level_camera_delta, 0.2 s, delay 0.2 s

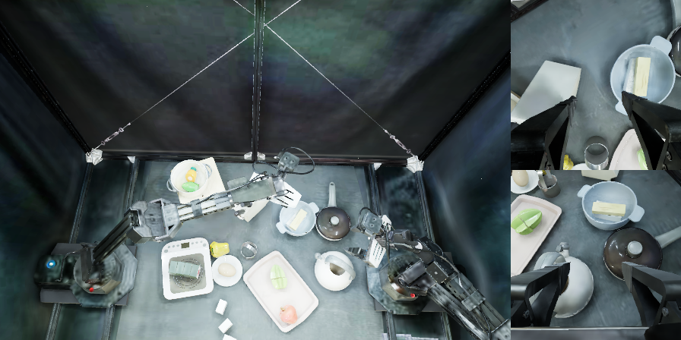R 305 1111 314, -66 70 27, 44 6 90, 59. L 80 1073 444, 16 93 33, 88 1 -48, 46. Camera 1247, 1 90 44, 100 -2 0

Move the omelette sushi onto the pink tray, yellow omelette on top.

R500500500 L552536478501516497501
